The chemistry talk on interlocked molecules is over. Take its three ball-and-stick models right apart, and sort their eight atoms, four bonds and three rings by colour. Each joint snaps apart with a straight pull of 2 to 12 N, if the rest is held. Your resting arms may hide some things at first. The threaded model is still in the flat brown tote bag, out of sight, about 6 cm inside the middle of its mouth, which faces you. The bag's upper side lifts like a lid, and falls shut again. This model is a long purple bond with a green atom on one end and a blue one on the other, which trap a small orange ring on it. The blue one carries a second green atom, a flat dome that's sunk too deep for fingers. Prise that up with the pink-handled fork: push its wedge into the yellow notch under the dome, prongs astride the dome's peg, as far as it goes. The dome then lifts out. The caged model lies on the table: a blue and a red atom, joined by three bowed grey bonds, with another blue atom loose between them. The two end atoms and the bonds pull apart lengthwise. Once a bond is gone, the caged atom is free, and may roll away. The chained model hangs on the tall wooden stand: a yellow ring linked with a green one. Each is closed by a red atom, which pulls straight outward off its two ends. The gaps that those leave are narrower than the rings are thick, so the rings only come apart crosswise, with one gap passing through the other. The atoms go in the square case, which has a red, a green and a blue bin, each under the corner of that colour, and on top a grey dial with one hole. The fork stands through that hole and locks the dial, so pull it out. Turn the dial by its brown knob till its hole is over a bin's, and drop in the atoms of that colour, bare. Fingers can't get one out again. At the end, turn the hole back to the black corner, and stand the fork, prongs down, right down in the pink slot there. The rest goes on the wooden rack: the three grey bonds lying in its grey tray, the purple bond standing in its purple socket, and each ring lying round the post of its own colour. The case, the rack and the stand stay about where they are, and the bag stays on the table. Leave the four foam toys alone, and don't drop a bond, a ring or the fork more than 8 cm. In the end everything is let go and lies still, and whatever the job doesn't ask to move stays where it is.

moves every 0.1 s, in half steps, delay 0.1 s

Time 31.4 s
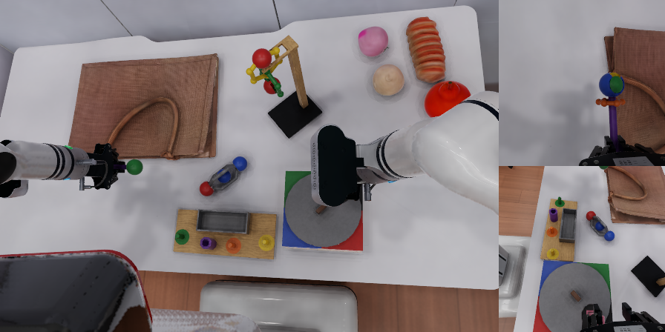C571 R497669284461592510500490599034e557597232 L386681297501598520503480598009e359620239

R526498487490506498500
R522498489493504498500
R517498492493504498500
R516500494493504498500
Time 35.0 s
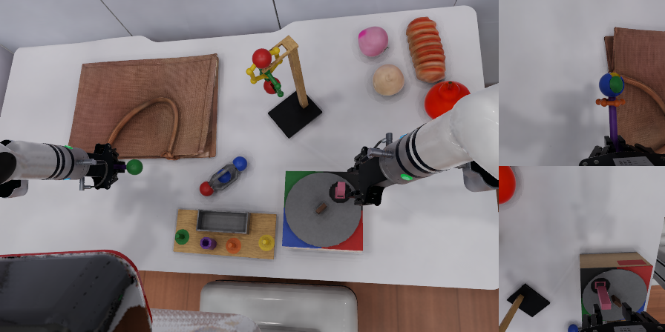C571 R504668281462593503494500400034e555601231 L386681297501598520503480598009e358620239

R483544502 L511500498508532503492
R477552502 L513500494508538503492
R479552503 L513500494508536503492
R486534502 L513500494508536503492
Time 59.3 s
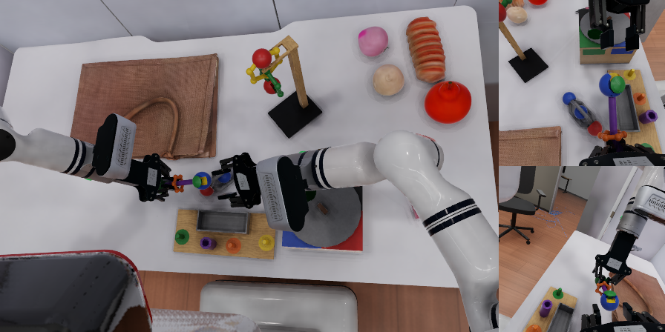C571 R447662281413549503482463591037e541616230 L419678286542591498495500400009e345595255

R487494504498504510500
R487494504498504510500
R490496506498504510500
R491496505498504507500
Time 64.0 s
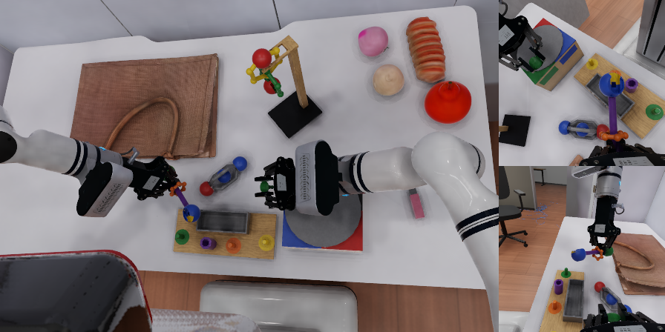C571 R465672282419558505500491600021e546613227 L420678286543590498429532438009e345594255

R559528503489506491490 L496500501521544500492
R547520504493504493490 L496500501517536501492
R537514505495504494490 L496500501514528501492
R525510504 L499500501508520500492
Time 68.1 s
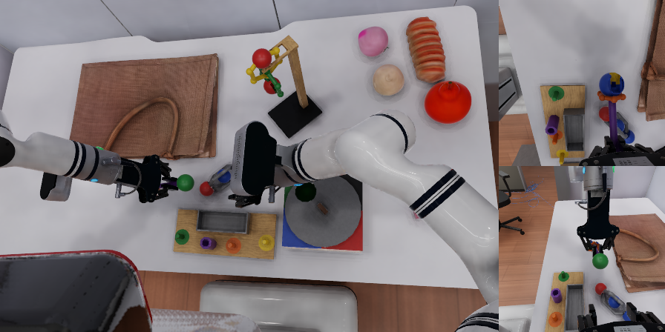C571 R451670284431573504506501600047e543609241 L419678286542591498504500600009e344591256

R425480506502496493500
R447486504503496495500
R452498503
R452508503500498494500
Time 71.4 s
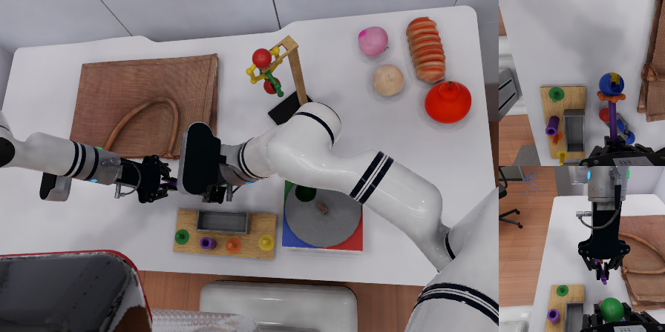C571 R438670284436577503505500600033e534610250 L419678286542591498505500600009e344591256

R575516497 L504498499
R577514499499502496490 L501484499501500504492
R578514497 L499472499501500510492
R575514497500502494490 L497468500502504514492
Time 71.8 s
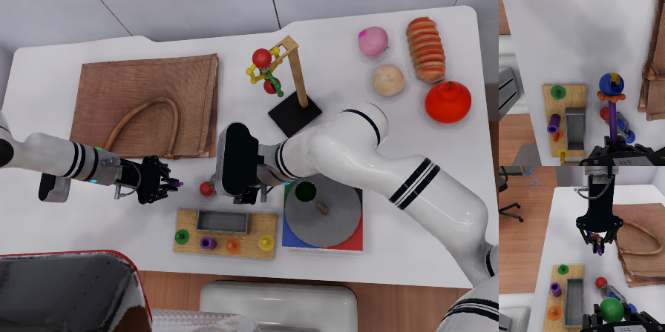C571 R453672284438579503504500600033e542608244 L419677285540592498503501600009e344590256

R577516496499502496490 L496466501502504514492
R577514496499500496490 L494464500504502513492
R578516497497504494490 L494466500504502513492
R572518497 L496468501504502513492
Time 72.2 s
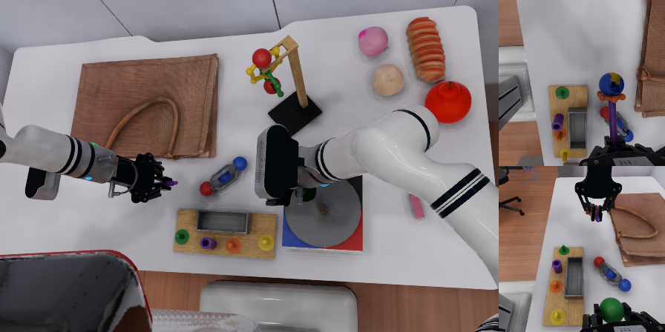C571 R467675283440580503504499600033e548606238 L418670284531595498504501600009e346584261

R565518498 L497470503502502511492
R554516497497502497490 L497474503501502510492
R543512497 L499478499500502508492
R531508499 L502484496
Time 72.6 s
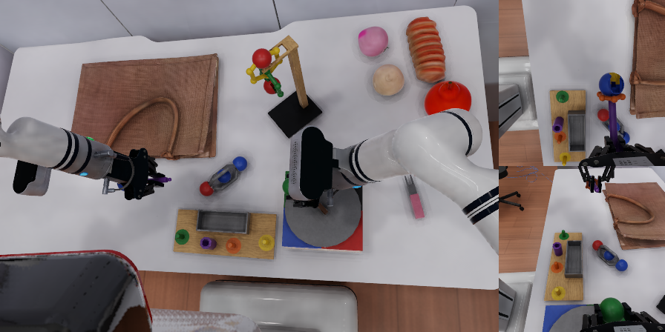C571 R478678282442581503504500600033e551604234 L417665285523597499504500600009e349579265

R518514500 L502484496501502504492
R508518500 L500484494500500506492
R504520499 L502484496500502506492
R504518499 L500486497500500506492
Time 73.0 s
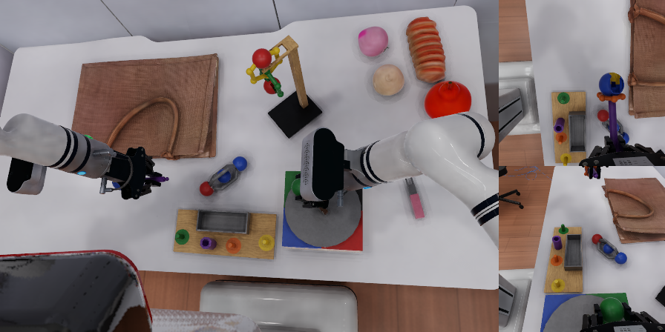C571 R481680282442581503504500600033e552605233 L417662285520598499505500600009e351577267

R504516499 L500486497
R503514500500500497490 L500488494500502503492
R503514500 L500488494498502504492
R503512500 L500488494
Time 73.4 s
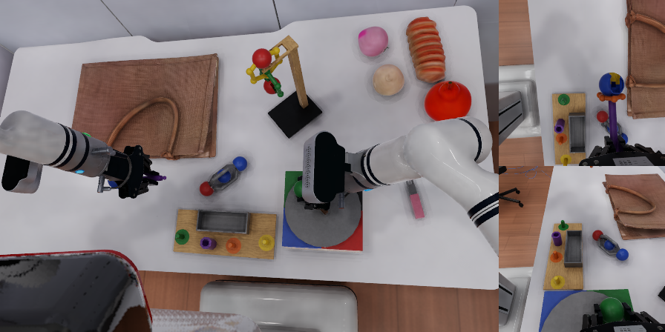C571 R482683282443582502504500600033e551606232 L417660285516599500505499600009e353575268

R501508501500502500514 L502494496
R500504500500502500512 L502498496
R501502499500500500511 L502498496
L502498496
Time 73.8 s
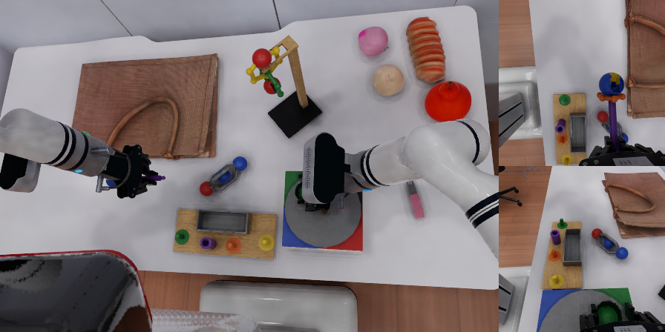C571 R482684282443582503505500600042e551606232 L417659284516599500505500600009e353574269

L502500496
hold
hold
hold
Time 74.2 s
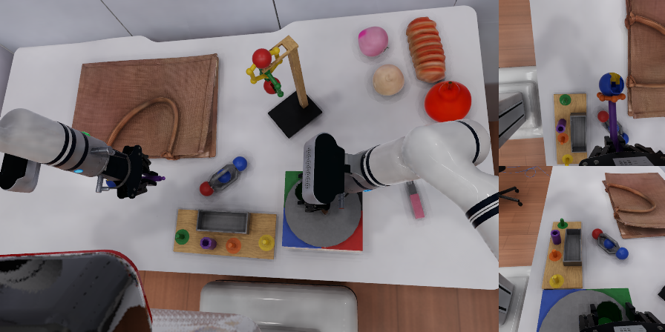C571 R482684282443582503504499600044e551606232 L417659284516599499505500600009e353574269

hold
hold
hold
R503472497497506497482 L500500500496464501492
R504446496496510493482 L500500500490436501492
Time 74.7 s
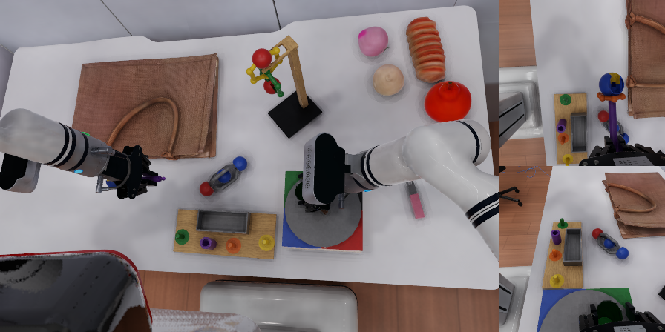C571 R482684282443582503504500600044e551606232 L417659284516599499505500600009e353574269

R507448502499506493488 L500500500493448501492
R513476499496514487500 L498500504491436502492
R512494495494524481500 L498500504489418502492
R512500492494524478500 L500500506489412502492
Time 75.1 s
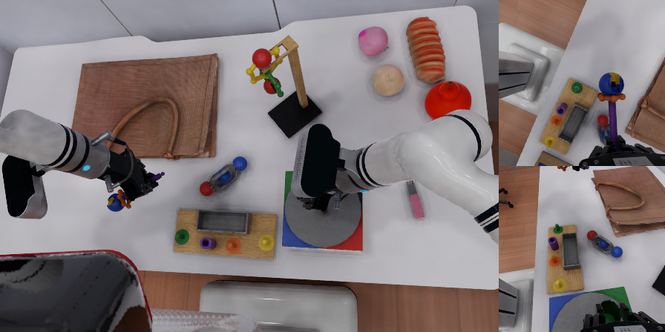C571 R483677280449586505518505598027e554601233 L417658283515599498451509587009e354575269

R513500494494524478500 L498500507489410502492
R513500494493524477500 L498502507487410501492
R510498494493524477500 L498502507487410501492
R506498495493524480500 L497502505489410502492
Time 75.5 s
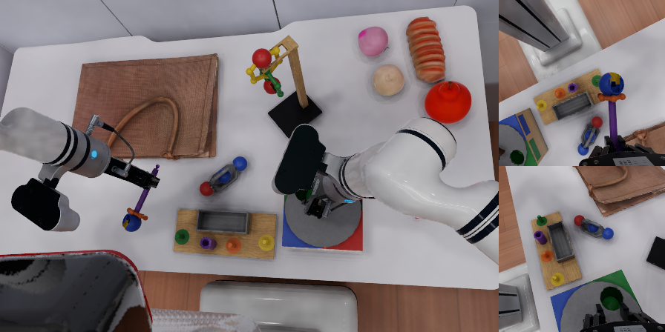C571 R485677278463593507536508593027e554600235 L417658283516599498411515543009e355576270

R506498492493524480500 L497502505489412502492
R506500492493526480500 L498502504487412501492
R505498493493524480500 L497502505487410501492
R505498493493522480500 L497502505489416502492
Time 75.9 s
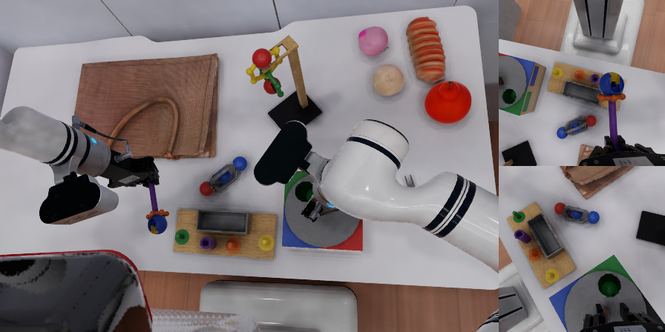C571 R488678276481598506558507581027e548601243 L417658283516599498407514467009e355577269

R502498493492520483500 L497502505489424502492
R502500496495514488500 L497500505493444501492
R502500496496516487500 L497502505493442501492
R505500493494522484500 L498502504491430502492
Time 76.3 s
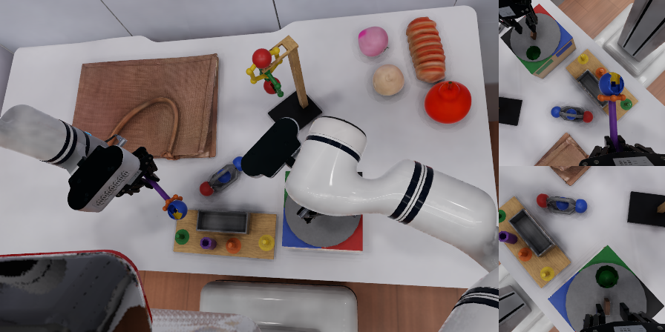C571 R490678274493600502570503571027e542602250 L417658284516599498436509423009e355579269

R500498497495514488500 L498502504494446503492
R497498500497504494500 L498500504493438501492
L497500505489416502492
L497502505493450501492
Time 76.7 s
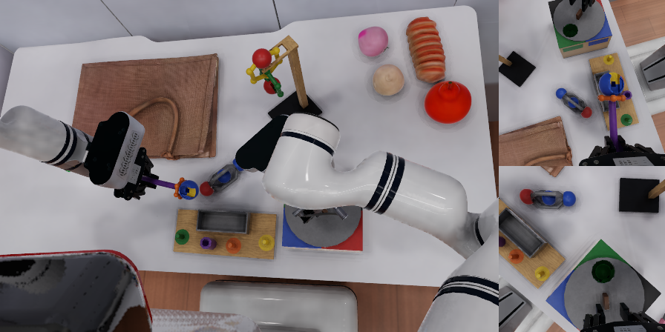C571 R491678273500600500576500565027e538602253 L417658283515599499482501402009e355580269

L497502505500490500492
L497502505
L500502506
L500500506
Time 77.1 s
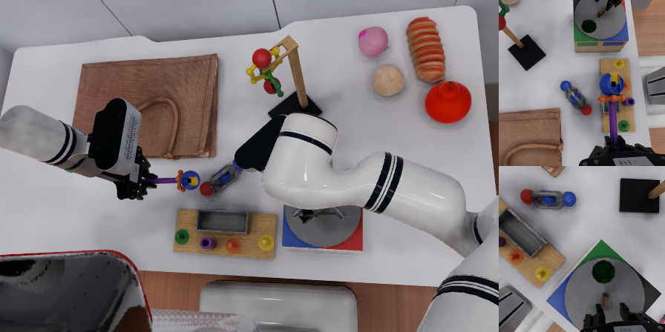C571 R490678273500600500576500565027e538602253 L417658283515599498495499400009e355581268

L498500507
L498500504
hold
hold
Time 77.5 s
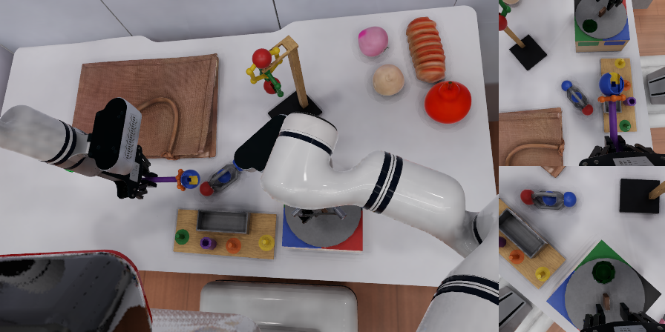C571 R490678273500600500576500565027e537602253 L417659284515599499495500400009e355581268

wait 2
R500514500
R500526500
R500528500
R500516500
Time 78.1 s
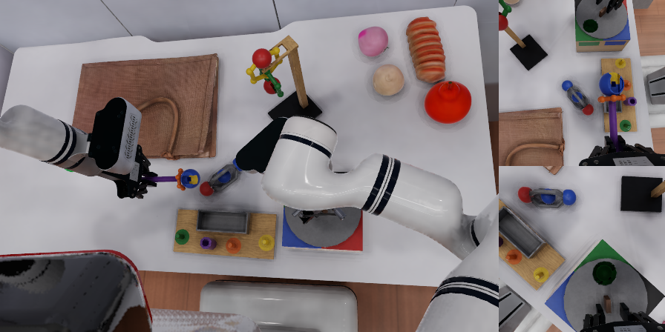C571 R490681273500600500576500565027e537603253 L417659284515599499495500400009e355581268

R500512500
R500514500
R500516500
R499514499
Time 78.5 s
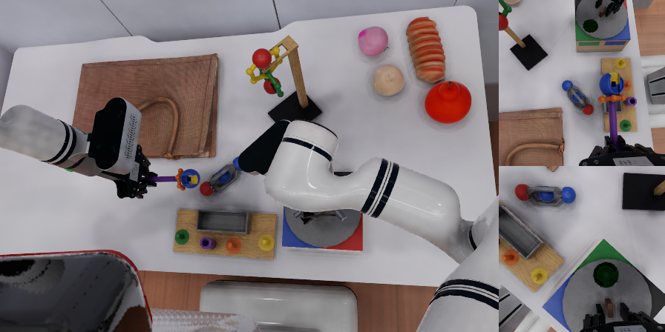C571 R490684273500600500576500565027e537605252 L417658284515599499495500400009e355581268

R499514499
R500514500
R500510500
R500504500501502501473
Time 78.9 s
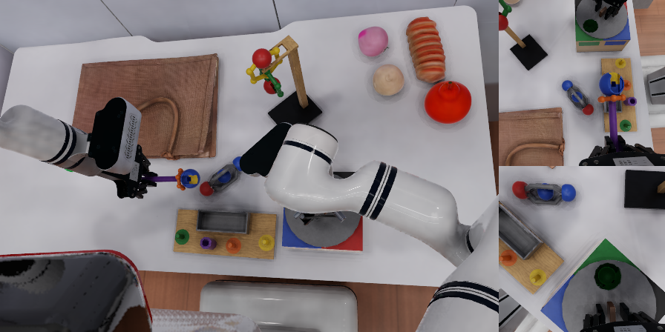C571 R490686273500600500576500565027e537606251 L417658284515599499495500400009e355581268

R500502500501502501473
R500500500500500500485
R500500500500500500493
R500500500500500500493
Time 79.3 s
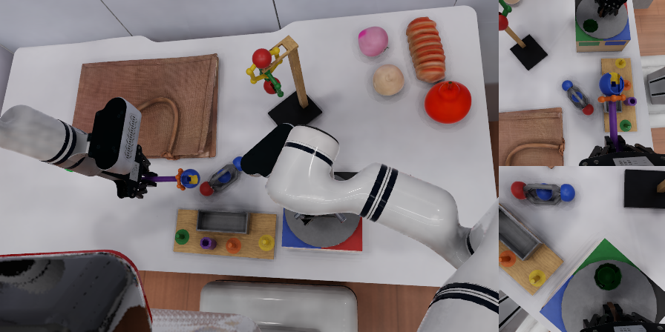C571 R490687273500600500576500565008e537606251 L417658284515599499495500400009e355581268

R500500500500500500493
R500500500500470500493
R500500500500440500493
R500500500500430500493
R500500500500430500493
R500500500500430500493
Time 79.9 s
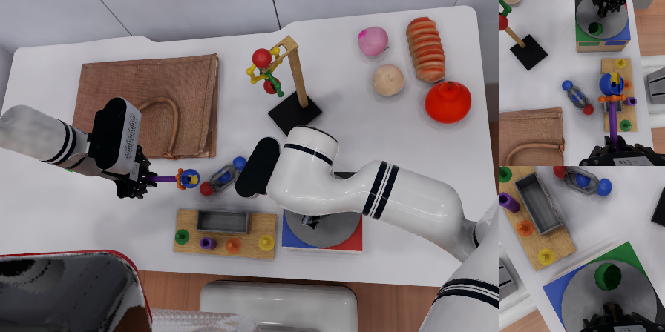C571 R490687273500600500543500590008e538603252 L417658284515599499495500400009e355581268

R500500500500430500493
R500500500500430500493
R500500500500430500493
R500500500500430500493
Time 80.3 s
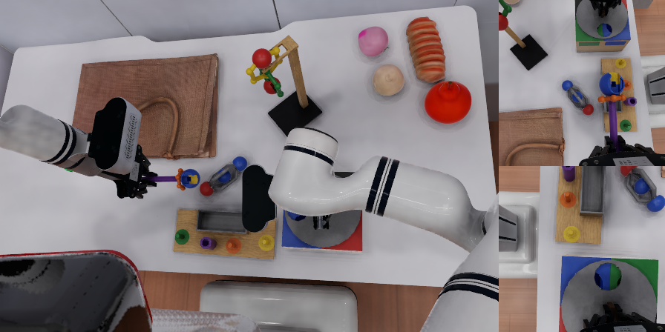C571 R490687273500600500492500600008e539599255 L417658284515599499495500400009e355581268

R500500500500430500493
R500500500500430500493
R500500500500430500493
R500500500500460500520
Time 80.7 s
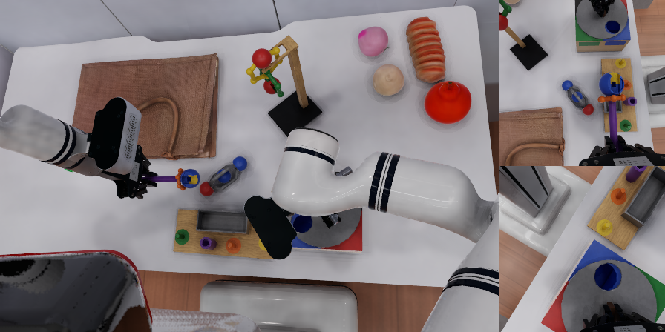C571 R490687273500600500448500585008e540596256 L417658284515599499495500400009e355581268

R499500499500490500520
R500500500500500500516
hold
hold
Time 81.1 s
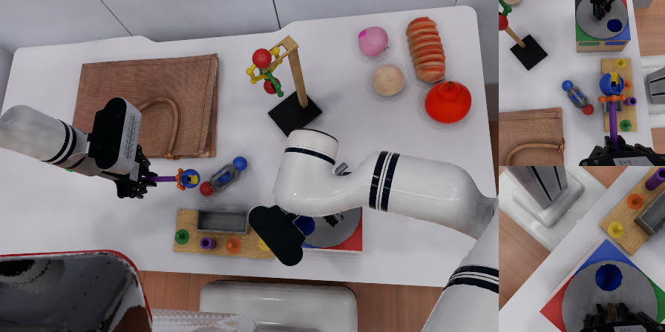C571 R490687273500600500434500575026e540594257 L417658284515599499495500400009e355581268

hold
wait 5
R490460501497504505522
R483420502495508512522
R470428508495514521515
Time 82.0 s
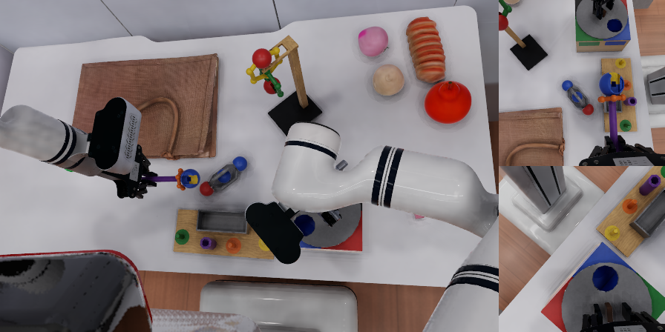C571 R488681273496600499436499577039e541593257 L417658284515599499495500400009e355581268

R466458507490518525500
R459472505488520529500
R457474506487522530500
R457474506488524532500
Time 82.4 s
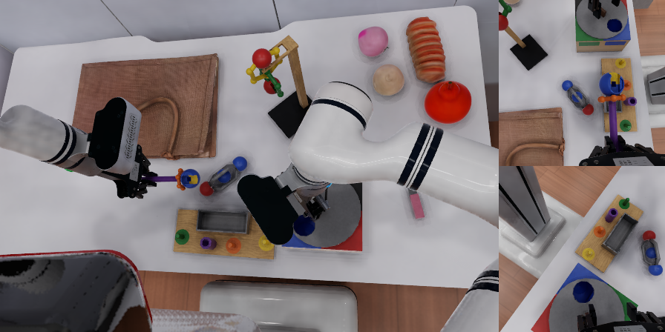C571 R480671275477597494446492584048e545590255 L417658284515599499495500400009e355581268

R456472507490524531500
R456474505488522529500
R454474506487522530500
R453472504488522532500
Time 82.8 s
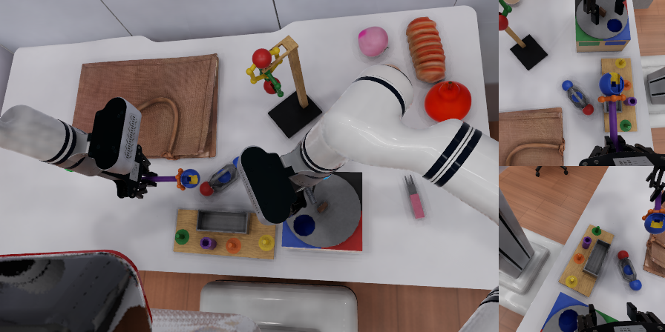C571 R470665277456589493463489592048e548593250 L417658284515599499495500400009e355581268

R453472504488522532500
R452472506488522532500
R452472506488522532500
R452472506488520532500
